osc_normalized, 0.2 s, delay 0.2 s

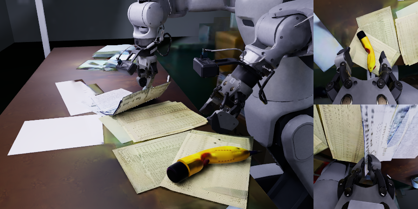R 439 -63 115, -1 1 -100, 55 -83 -1, 8. L 351 300 152, 58 -3 -81, -5 -100 0, 79. Camera 585 811 433, -19 -90 -40, -98 20 0

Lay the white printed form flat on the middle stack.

[-0.105, 0.259, -0.018, -0.003, -0.002, -0.104, 1.00, 0.000, 0.000, 0.000, 0.000, 0.000, 0.000, -0.32]
